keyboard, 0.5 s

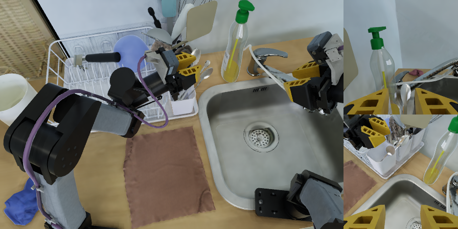R 227 451 319, -65 51 56, 65 -1 76, 30. L 30 515 421, 89 -18 41, 43 9 -90, 22. Camera 882, -4 88 48, 100 5 0

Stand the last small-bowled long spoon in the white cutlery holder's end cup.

R> x1 L> a46 r14 s20
